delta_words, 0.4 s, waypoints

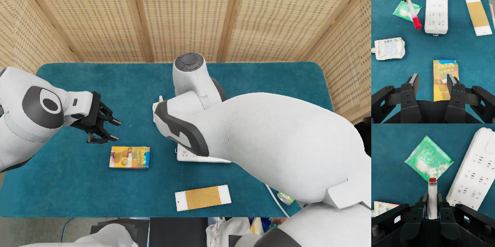R 18 727 313, 3 100 -2, 33 -3 -94, 13. L -242 657 239, 48 87 -3, -1 -3 -100, 45. Camera 854, 0 93 37, 100 0 0

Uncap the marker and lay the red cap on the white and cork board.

R right 16 up 13 near 51 tipaway 1 cw 19 tipleft 1 close 13 L right 123 up 12 away 23 tipaway 2 ccw 1 tipright 1 open 1
